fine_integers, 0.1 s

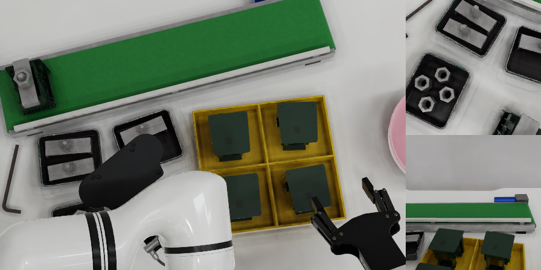R 246 -167 116, 84 11 -53, 13 -99 0, 62. L 272 53 81, 16 8 -98, 45 -90 0, 32. Camera 166 35 950, 23 -5 -97, -22 -97 0
24579,-16711,11559,-26885,-1840,-14899,6200,27201,5333,8092,-30031,-7061,-2762,3203

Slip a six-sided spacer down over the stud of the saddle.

24570,-16719,11542,-26897,-1838,-14870,6200,27127,5055,8014,-30103,-7080,-2727,3260
